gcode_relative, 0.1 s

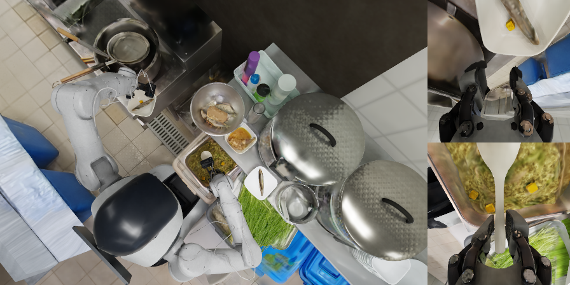R 314 -94 -19, 8 24 -97, 94 -33 0, 17. L 316 534 104, -3 24 -97, -84 -53 -10, 35. Camera 297 -85 1348, 10 9 -99, 70 -72 1

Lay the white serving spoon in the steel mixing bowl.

T1 G91 G1 X6.7 Y1.5 Z18.3 A0.4 B-0.1 C-0.4 S3.1
T2 G91 G1 X0.0 Y0.0 Z0.0 A0.0 B0.0 C0.0 S34.7
